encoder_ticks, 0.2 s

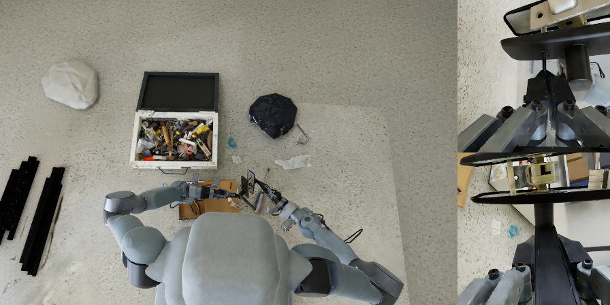R joints -78 35 -12 91 -56 13 30, 331 -144 202, 66 70 -27, 31 7 95, 22. L joints 34 -53 62 -63 -107 28 56, 271 -43 180, -3 -100 -7, 9 -7 99, 2. Camera 60 12 1502, 31 1 -95, 6 -100 1
1159,2449,1911,3085,1416,2199,2385,22,2431,1441,2750,1332,830,2363,2680,2

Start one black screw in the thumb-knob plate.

1160,2450,1910,3085,1415,2200,2385,0,2429,1435,2750,1337,829,2366,2678,0
